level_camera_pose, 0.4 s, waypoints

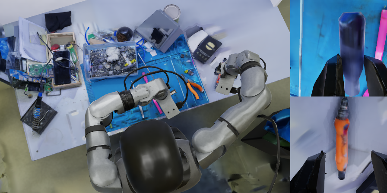R 303 983 292, 3 100 8, -95 0 31, 43. L 78 978 199, 22 98 2, -86 20 -47, 20. Camera 1045, 0 98 20, 100 0 0
R576746323503600508405500531043 L520745300522598502414520453020

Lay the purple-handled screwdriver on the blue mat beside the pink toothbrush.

R576746323503600508405500531044 L525751301525597498409523466008
